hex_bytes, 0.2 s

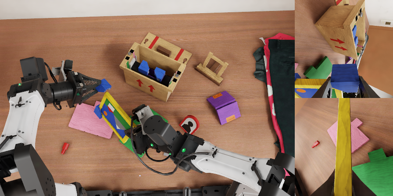R -59 781 183, -73 60 34, 66 47 59, 12. L -162 717 314, 78 50 37, 40 -86 30, 35. Camera 896, 0 93 36, 100 0 0

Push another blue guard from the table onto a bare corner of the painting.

800800800800800800FFF805804802800800800FFF
